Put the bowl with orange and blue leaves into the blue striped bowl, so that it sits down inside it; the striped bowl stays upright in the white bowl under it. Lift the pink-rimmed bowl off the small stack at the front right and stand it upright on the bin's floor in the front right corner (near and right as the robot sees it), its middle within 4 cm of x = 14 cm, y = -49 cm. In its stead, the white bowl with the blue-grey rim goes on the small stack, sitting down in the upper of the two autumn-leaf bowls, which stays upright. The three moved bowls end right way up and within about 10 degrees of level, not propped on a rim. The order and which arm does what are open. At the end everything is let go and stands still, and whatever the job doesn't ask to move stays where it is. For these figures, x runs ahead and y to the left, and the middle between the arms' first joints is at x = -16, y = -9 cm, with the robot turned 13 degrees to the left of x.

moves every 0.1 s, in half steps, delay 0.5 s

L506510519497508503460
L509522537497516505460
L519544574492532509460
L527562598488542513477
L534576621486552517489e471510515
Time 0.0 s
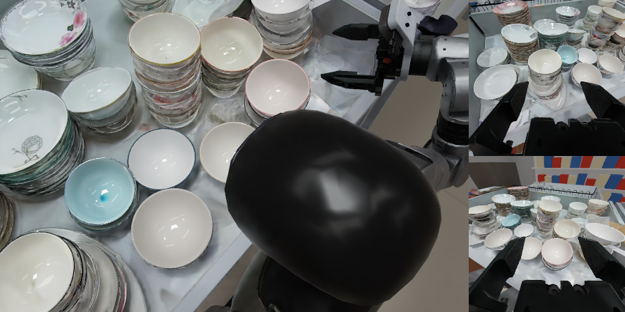C565 R533620349409528529530501595083e580638313 L444622245463558573588498547075e487622198

L539584630485556516500e461492516
L549580629486564517500
L554572623487566522500
L559564597486566523500
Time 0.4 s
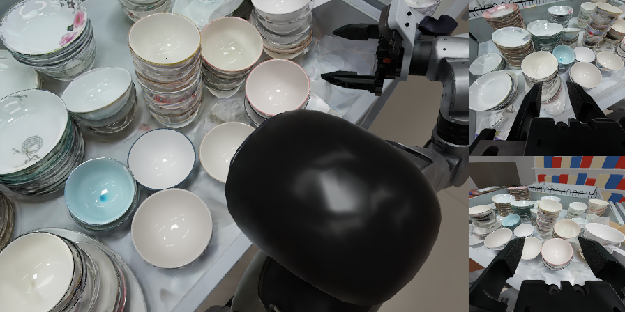C565 R533620349409528529530501595083e580638313 L446629258472559576595507530028e482623201

L563556578484568522500
L564552561483566520500
L565550553484566522500
L569556546482564519500e444532576
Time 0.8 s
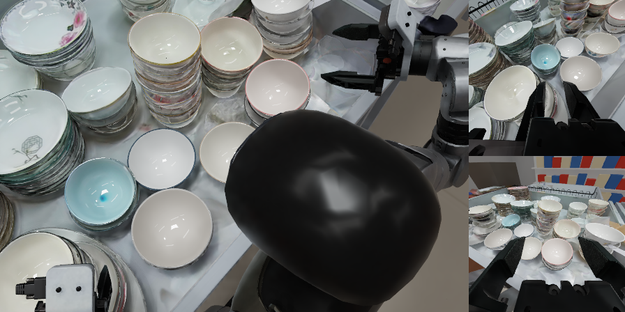C565 R533620349409528529530501595083e580638313 L452640278491563577598518497026e474621205

L572566540476566515500
L566566536473566521500
L557558538476564527500
L551552540478564530500
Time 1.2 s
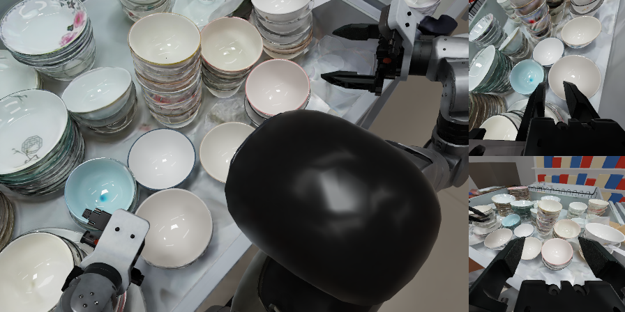C565 R533620349409528529530501595083e580638313 L463646293511568572583533456026e463616215

L551548543481564530500
L551546546484566530500
L551544546485566529500
L545538546487562527500
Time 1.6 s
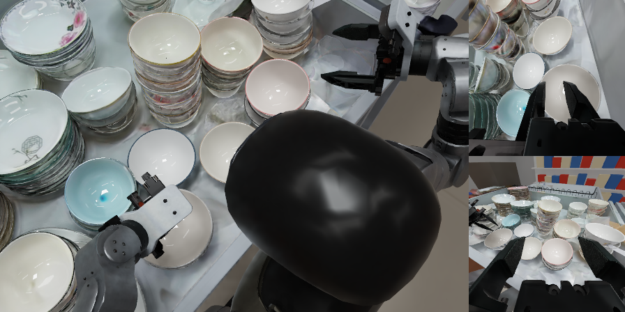C565 R533620349409528529530501595083e580638313 L478656303532579552549533420026e454622235

L542530545490558525500
L526520536493544519500
L517512528495532515500
L506502516499516508500
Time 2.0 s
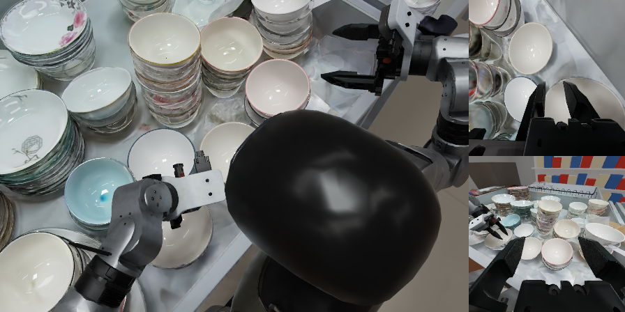C565 R533620349409528529530501595083e580638313 L488663310536587532513529405026e454625252

L502492511502510506500
L498488507505504503500
L499488508505504503500
L501486510505502503500
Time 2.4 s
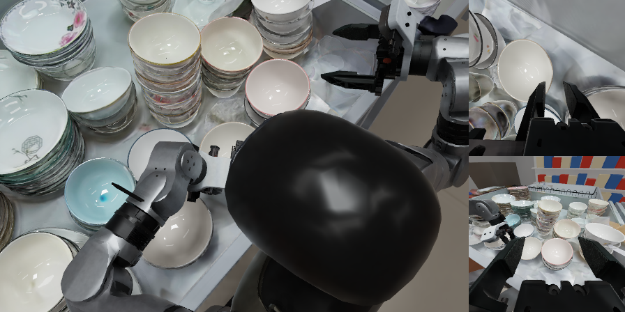C565 R533620349409528529530501595083e580638313 L494669316534593515483522404026e457624266

L502486509505502503500
L504488507
L504492505
L501494504
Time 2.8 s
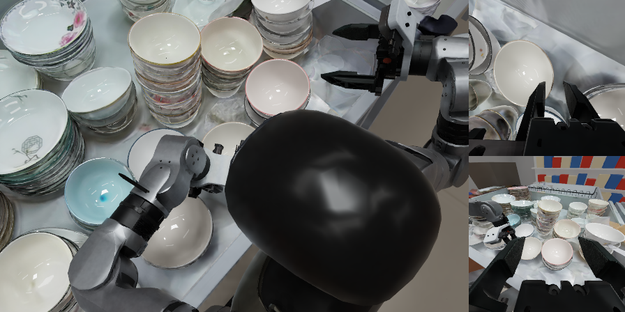C565 R533620349409528529530501595083e580638313 L494670316532594513480520404026e459624268

L500496503
hold
hold
hold
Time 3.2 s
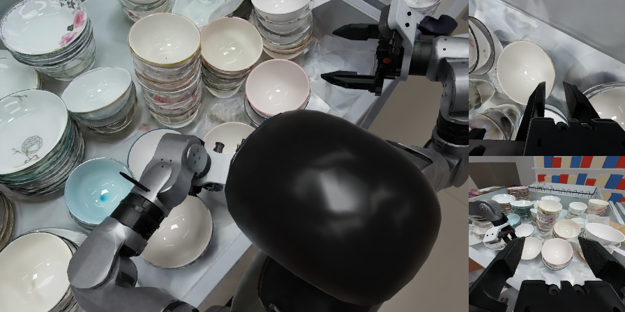C565 R533620349409528529530501595083e580638313 L495669317532594514479522405026e459624268

hold
L506520500
L511540498502502499500
L508554501
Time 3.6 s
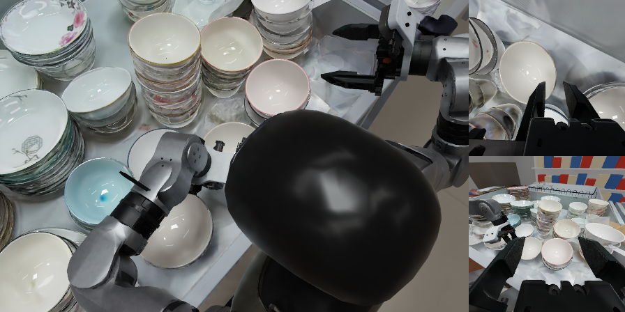C565 R533620349409528529530501595083e580638313 L495668317531594515479522405026e459624269

L505556503
L501536504
L500520500
L499508498
L500506497
L502506496
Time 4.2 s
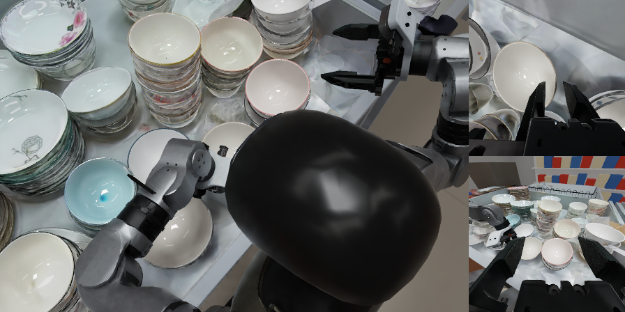C565 R533620349409528529530501595083e580638313 L497676318532593516478523405026e460627269

L502506496
L502504496
hold
hold
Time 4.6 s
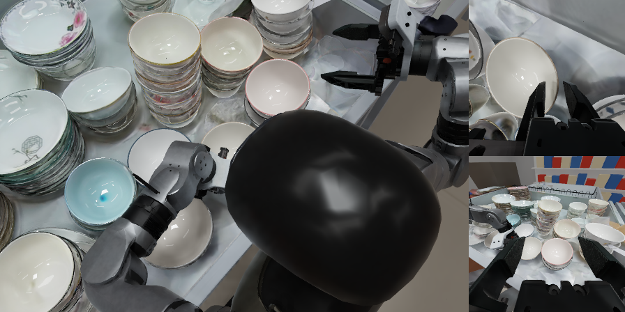C565 R533620349409528529530501595083e580638313 L496677318532593516478523405026e461628269

hold
hold
hold
L500500500500500500473
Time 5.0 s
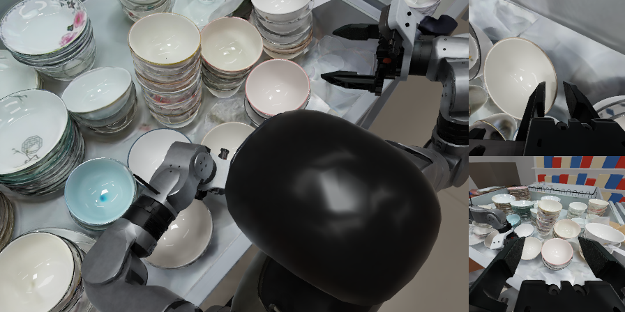C565 R533620349409528529530501595083e580638313 L497677318532593515478523405026e461628269

L498500501500500500473
L497500500500500500487
L499502496496500501493
L499502496497500500494
L499502496497498500494
L499502496
L497502497
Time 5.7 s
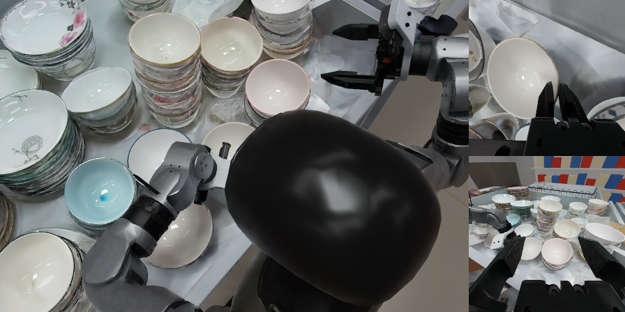C565 R533620349409528529530501595083e580638313 L497677319532593517478525406007e461628269

hold
hold
L500480497
L502458496
L507422496502498499494
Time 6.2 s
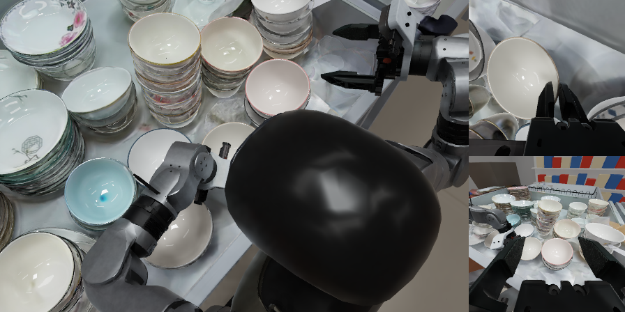C565 R533620349409528529530501595083e580638313 L497677319532593517478525406007e461628269

L514394504507496496494
L494386484512496495495
L473388463512498495495
L443406435511498498495
L441412427514502495495
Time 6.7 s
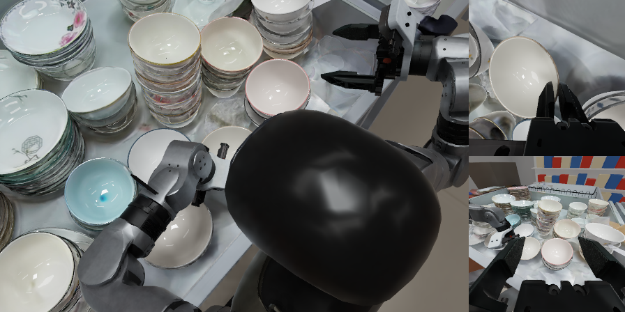C565 R533620349409528529530501595083e580638313 L495670316530595512480519404006e458624267

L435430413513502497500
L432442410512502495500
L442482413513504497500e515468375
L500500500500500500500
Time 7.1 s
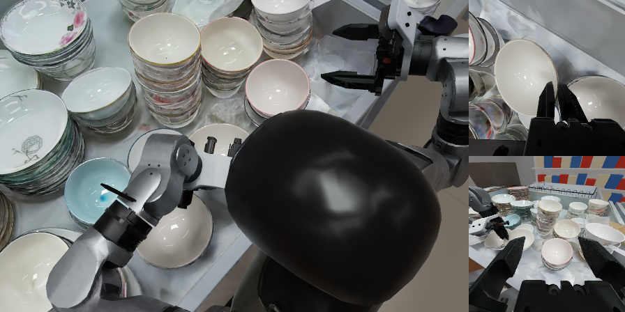C565 R533620349409528529530501595083e580638313 L488656308530594515485520403003e454618259

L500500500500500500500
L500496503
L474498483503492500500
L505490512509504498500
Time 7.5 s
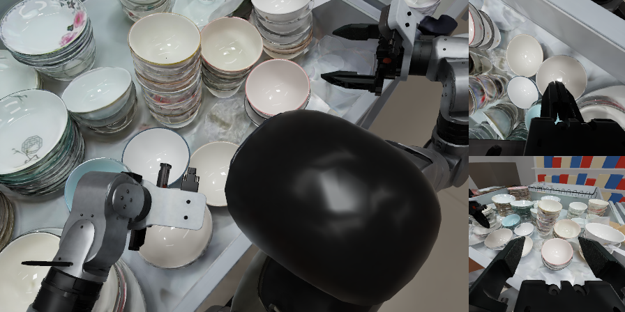C565 R533620349409528529530501595083e580638313 L474648290530594518489522403000e451612240

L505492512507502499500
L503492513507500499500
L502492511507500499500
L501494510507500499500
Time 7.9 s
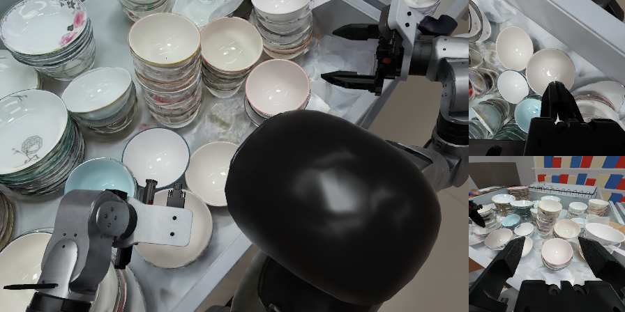C565 R533620349409528529530501595083e580638313 L473649289529594515489519402000e452610235

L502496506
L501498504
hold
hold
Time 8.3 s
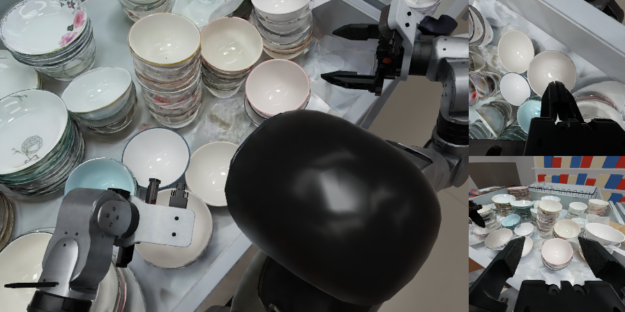C565 R533620349409528529530501595083e580638313 L473649289530594516488520403000e452611236

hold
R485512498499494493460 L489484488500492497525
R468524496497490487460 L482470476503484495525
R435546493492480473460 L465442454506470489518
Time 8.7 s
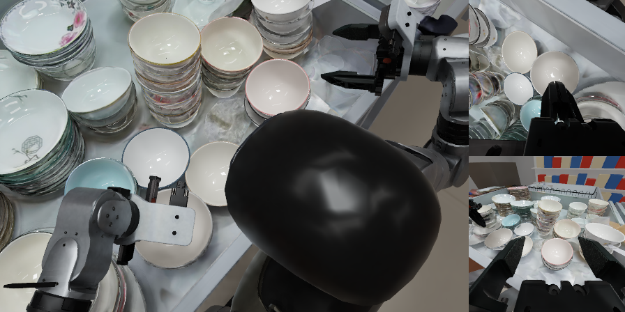C565 R533620349409528529530501595083e580638313 L474648290530594518488522403000e452610235

R413564489490472461476 L454426439510460484500
R395582486488464452489e479460567 L445422425514452480500
R388594484485462449500e462454578 L439428421517450477500
R387602477479460446500 L436444421518450479500
R391608479479462446500 L434456425520452480500
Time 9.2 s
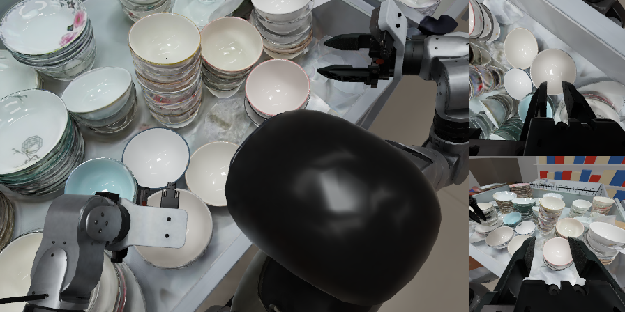C565 R528624349409535523525502597038e579636317 L470644286530593523499524403024e455606229

R410622476480462441500 L449476438514462483500
R424638471480462438500 L462484454511470485500
R442632473484464442500 L480494475505484490500
R453622477486468448500 L490500485502492496500
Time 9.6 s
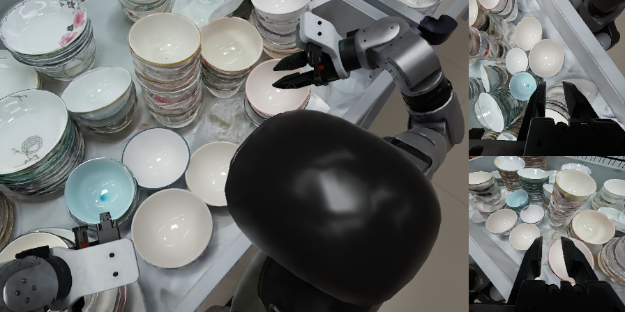C565 R506639346422563497500504600027e569629331 L456630270529586541536530412025e467597214

R470594484491476460500 L496504493
R480566496499484472500 L499504493
R490530504502492487500 L498504494
R491504505 L499504496
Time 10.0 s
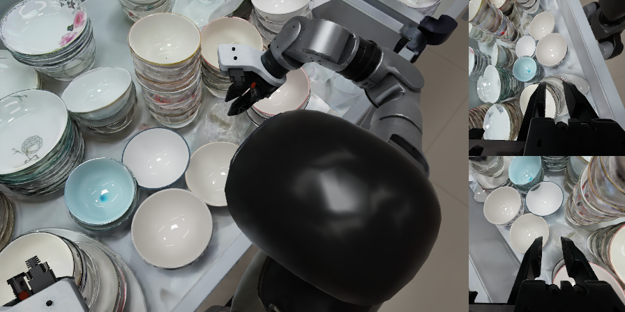C565 R492656342446581476482517597027e555624340 L450627263527582551551533421025e472594211

R491490505 L499502496
R487486503502498506500
R487486503502498506500
R488486505502498506500
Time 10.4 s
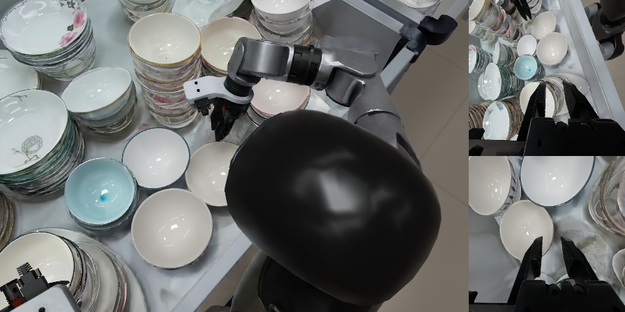C565 R489670339468588466475527593027e542625342 L450627263527581551551533421025e472594211

R490488504
R491490502
R494492502
R496496501
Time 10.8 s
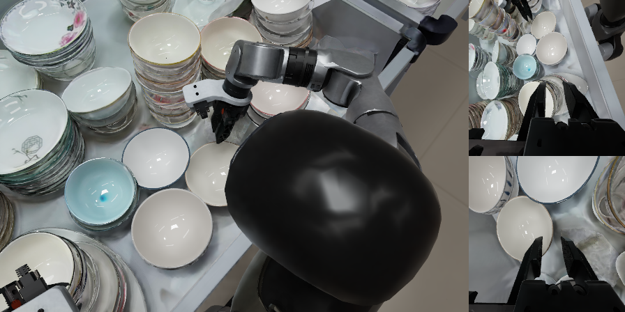C565 R489670339468588466475527593027e542625342 L450627263527581551552532421025e472593211

hold
hold
hold
hold
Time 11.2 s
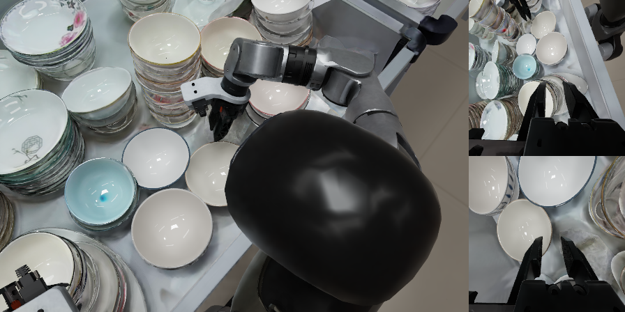C565 R488669339466588466474525593027e541624342 L450627262527581551552532421025e472593211

R499520493
R497542487
R497554484
R498554489
R500534494
R503518497
R504508502
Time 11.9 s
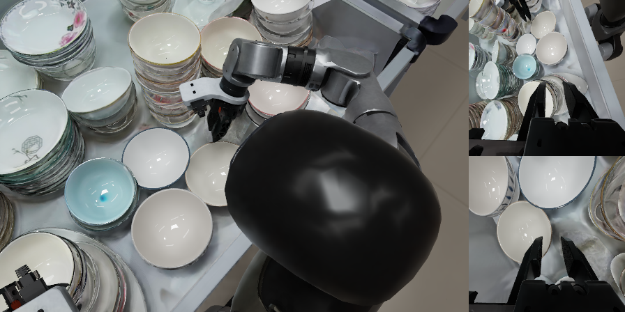C565 R487672338466588466473526593027e541626341 L450627262527581551552532421025e472593211

R506506500
R506506500
R506506498
R504504499
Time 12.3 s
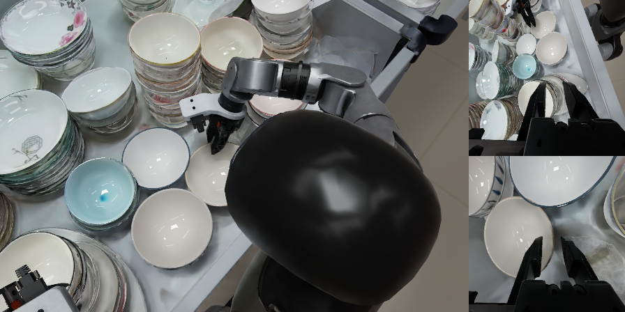C565 R487678337466588466473525593027e541630340 L450627262527581551552532421025e472593211

hold
hold
hold
R502500499502500499473
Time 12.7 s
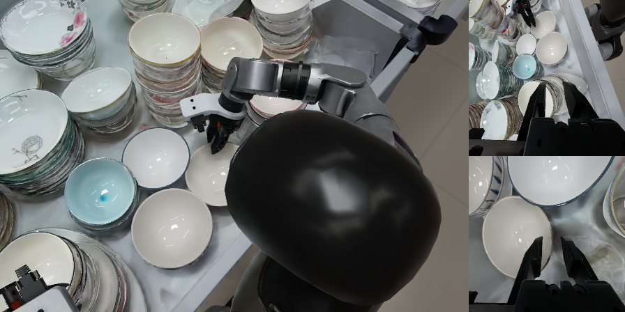C565 R487678337466588466474525593027e541630340 L450627262527581551552532421025e472593211

R502500499502500499473
R500500500502500499486
hold
hold
hold
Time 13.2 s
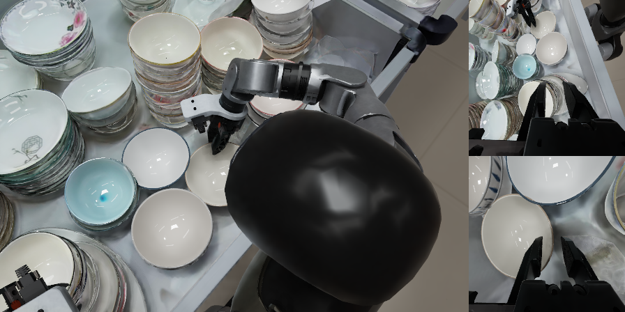C565 R487678337466588467474525593014e541630340 L450627262527581551552532421025e472593211

hold
hold
hold
hold
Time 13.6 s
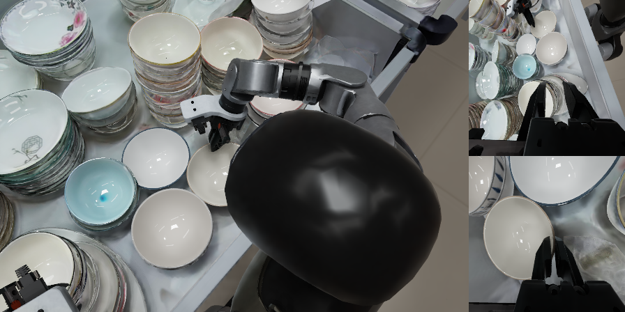C565 R487678336467588466473526593004e541630340 L450627262527581551552532421025e472593211

R514498498
R527496498
R527484495
R519474494
R509454492497496500496
R502436493496494501497
R494416490494490502498
R489404481491488502498
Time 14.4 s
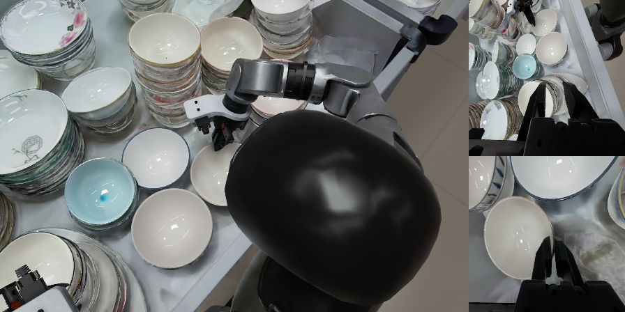C565 R490678336467589467473525593004e543629340 L450627262527581551552532421025e472593211

R475402469490484501498
R465404454490480498498
R442416434489476496498
R426428421489476494498
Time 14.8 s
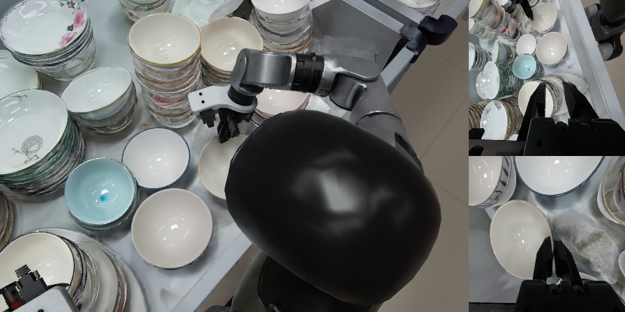C565 R491669338468590469473522594003e543624342 L450627262527581551552532421025e472593211

R417464408489476494498
R419496404491480492498
R432528410492486494498
R440540419495488497498
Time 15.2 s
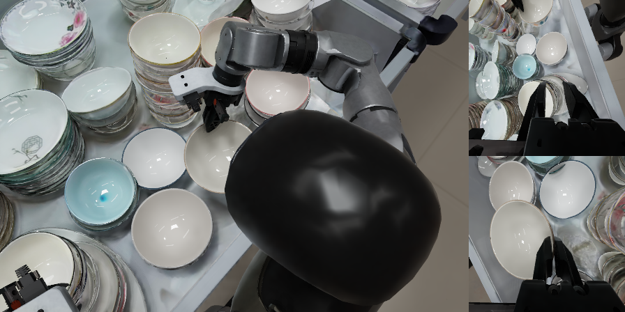C565 R481650329472588463459524588002e531615341 L450627262527581551552532421025e472593211

R458534446497494500498
R471524461496494501498
R486508481
R492498485
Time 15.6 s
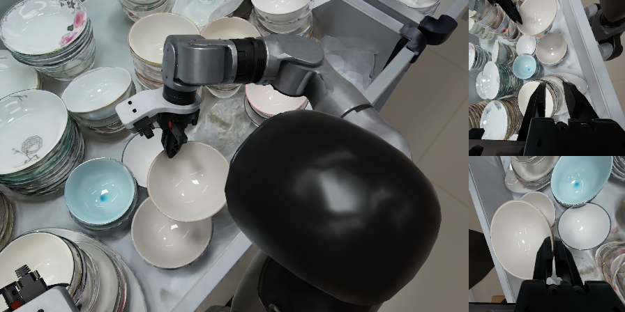C565 R469650314480588456450529582002e517613336 L450627262527581551552532421025e472593211

R498494491
R499492490
R499492490e500490503
R499492490
